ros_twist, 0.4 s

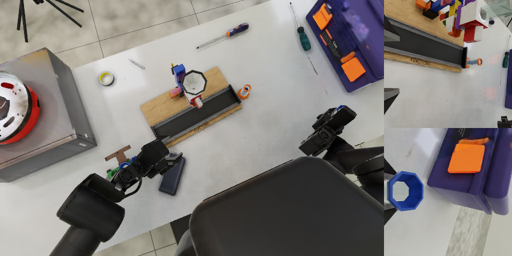R 153 -548 76, 28 -86 -42, -91 -38 16, 28. L 247 82 194, 25 -68 -69, -95 -31 -5, 60. Camera 158 49 893, 18 -7 -98, -36 -93 0

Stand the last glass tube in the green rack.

right_twist: {linear: {x: 0.054, y: 0.239, z: 0.021}, angular: {x: -0.14, y: 0.22, z: 0.94}}
right_gripper: {position: 0.000}
left_twist: {linear: {x: -0.003, y: -0.020, z: -0.009}, angular: {x: 0.00, y: 0.01, z: -0.04}}
left_gripper: {position: 0.060}
